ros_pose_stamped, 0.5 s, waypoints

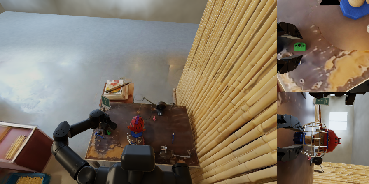R 315 36 73, 99 -10 -5, -10 -100 2, 45. L 435 278 64, 1 -1 -100, -84 54 -1, 50. Camera -99 -3 1261, 66 1 -75, 5 -100 2
right_pose: {position: {x: 0.3147, y: 0.0364, z: 0.0734}, orientation: {x: 0.723, y: -0.028, z: 0.689, w: 0.040}}
right_gripper: {position: 0.0449}
left_pose: {position: {x: 0.4348, y: 0.2784, z: 0.0636}, orientation: {x: -0.479, y: 0.878, z: -0.008, w: 0.001}}
left_gripper: {position: 0.0503}

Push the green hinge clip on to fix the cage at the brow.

right_pose: {position: {x: 0.3117, y: 0.0398, z: 0.0627}, orientation: {x: 0.739, y: -0.041, z: 0.671, w: 0.039}}
right_gripper: {position: 0.0000}
left_pose: {position: {x: 0.4358, y: 0.2802, z: 0.0633}, orientation: {x: -0.481, y: 0.877, z: -0.006, w: 0.004}}
left_gripper: {position: 0.0518}
